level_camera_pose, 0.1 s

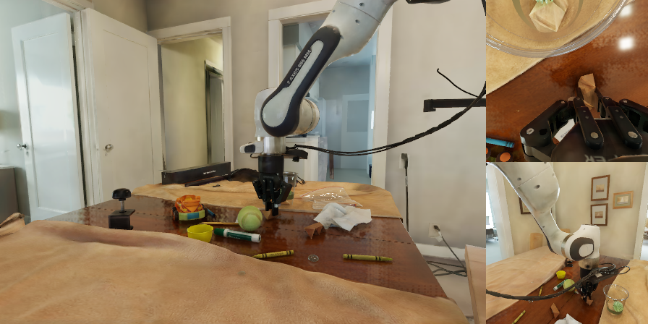R 81 227 776, 2 100 0, 68 -1 -73, 21. Camera 250, 0 11 99, 100 2 0
R520557444502600500568499427021

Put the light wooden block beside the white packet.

R520558444500600499569499428000
